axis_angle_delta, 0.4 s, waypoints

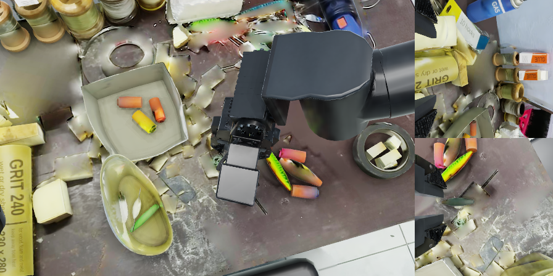R 347 -111 79, 0 1 -100, 46 89 0, 26. L 374 331 144, 79 -22 -57, -26 -96 0, 82. Camera 167 -3 767, 30 -8 -95, -26 -97 0

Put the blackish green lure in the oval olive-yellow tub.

right position: 0.2 -0.9 -0.6; rotation: -0.72 0.16 -0.68 0.2; gripper: 2.7
